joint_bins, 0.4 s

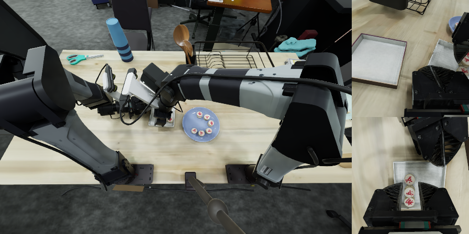R joints 54 115 86 -44 -10 -32, 236 136 43, 2 33 -94, 100 -5 1, 34. L joints 22 114 47 -33 72 93, 308 178 31, 31 -90 -30, -92 -36 12, 0. Camera 21 65 525, 40 -1 -92, 0 -100 2

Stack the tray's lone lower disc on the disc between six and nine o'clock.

130 138 130 128 129 129 89 128 128 128 129 128 128 0
